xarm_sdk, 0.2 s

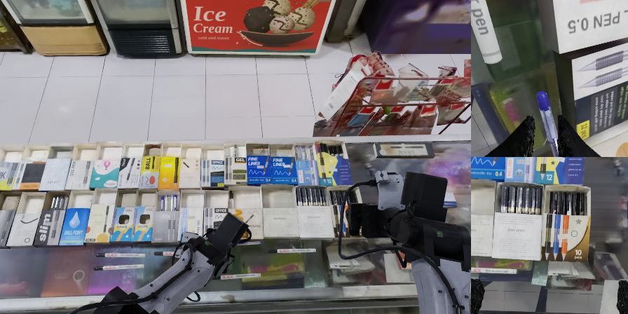R 272 -271 225, 47 2 -88, 0 -100 -2, 94. L 259 73 28, 35 -4 -94, 92 -18 35, 19. Camera 40 48 934, 48 -3 -88, -4 -100 1
right.set_servo_cartesian([272.0, -271.2, 224.6, -178.5, -28.3, -0.6])
right.set_gripper_position(848)
left.set_servo_cartesian([258.5, 72.7, 27.6, 159.5, -1.4, 79.7])
left.set_gripper_position(171)

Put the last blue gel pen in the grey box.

right.set_servo_cartesian([272.0, -271.1, 224.5, -178.6, -28.2, -0.6])
right.set_gripper_position(850)
left.set_servo_cartesian([262.9, 69.9, 28.4, 159.5, -1.4, 78.8])
left.set_gripper_position(174)
